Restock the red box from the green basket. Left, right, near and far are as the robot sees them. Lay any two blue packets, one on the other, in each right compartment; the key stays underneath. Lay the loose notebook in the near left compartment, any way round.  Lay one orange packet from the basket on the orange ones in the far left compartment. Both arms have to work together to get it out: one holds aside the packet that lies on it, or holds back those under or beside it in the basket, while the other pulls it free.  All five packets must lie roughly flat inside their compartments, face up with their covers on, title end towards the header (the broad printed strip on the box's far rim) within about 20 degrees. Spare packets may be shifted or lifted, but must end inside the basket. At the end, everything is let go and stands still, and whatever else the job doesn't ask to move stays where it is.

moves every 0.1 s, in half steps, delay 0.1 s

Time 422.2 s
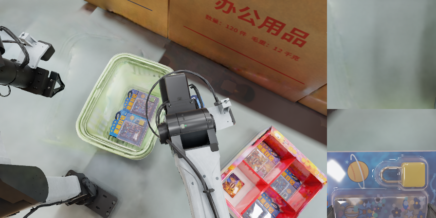C571 R531640281528591531532521408067 L422641315511595530595499469082

R562490468518530515490
R562492468518530515490
R558494468517530513490
R561492469517530513490
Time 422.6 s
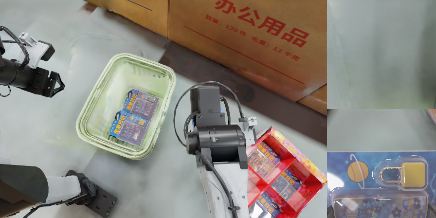C571 R543643275528592527515524404067 L422641315511595530595499469082

R562494471517530513490
R562496471516528511490
R562496471516530511490
R561498469516530511490
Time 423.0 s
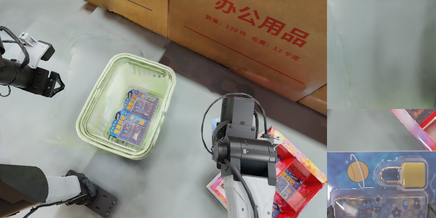C571 R555646269528593524498526403067 L422641315511595530595499469082

R559496470515528510490
R561498469517528509490
R562498471517528509490
R560498472517528509490
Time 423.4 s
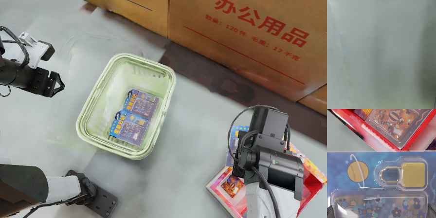C571 R565649263527594521482526405067 L422641315511595530595499469082

R563496472516528507490
R563498472516528507490
R554498477515524505490
R556502476513526506490
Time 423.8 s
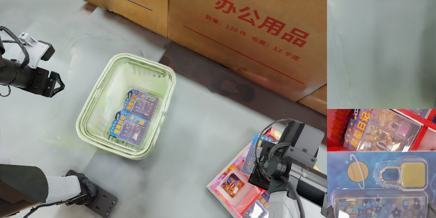C571 R578651255526595518462528412067 L422641315511595530595499469082

R558506477511526507490
R548508483510522506490
R550510482509524507490
R554508482510524506490
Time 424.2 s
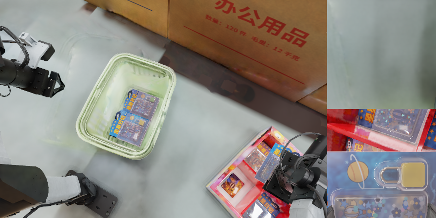C571 R586654251525595516450527418067 L422641315511595530595499469082

R559508479510528508490
R566506477510530506490
R561498485511526503490
R554490494513522502490
